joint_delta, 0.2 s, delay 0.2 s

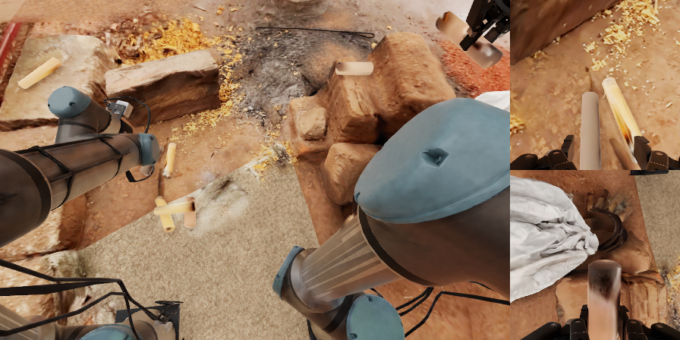R joints 49 -82 60 -68 -90 -38, 482 -496 551, 0 0 -100, 6 100 0, 33. L joints 87 -69 118 -152 -100 -161, 566 304 113, 20 -18 -96, -41 -91 9, 67. Camera 83 2 841, 45 -9 -89, -10 -99 5

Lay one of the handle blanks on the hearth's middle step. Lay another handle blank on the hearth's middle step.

R500500500500500500468 L516520504478503501501
